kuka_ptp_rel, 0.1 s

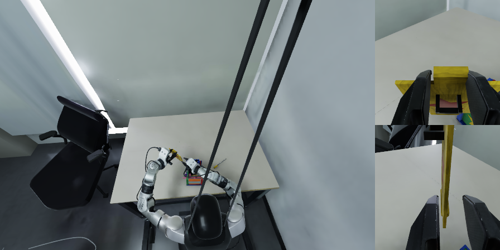R joints -65 -27 40 -6 53 35 -14, 377 77 206, 70 69 -18, 71 -67 21, 18. L joints -72 68 -24 11 -65 47 -28, 402 131 284, 71 -65 -27, -68 -74 -3, 28. Camera -77 75 1094, 65 -4 -76, -9 -100 -2

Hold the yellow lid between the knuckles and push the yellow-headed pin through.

R: PTP_REL {A1 3.63, A2 -1.26, A3 -1.29, A4 -3.06, A5 0.17, A6 -1.02, A7 -2.47}
R: GRIP(22.8)
L: GRIP(20.4)
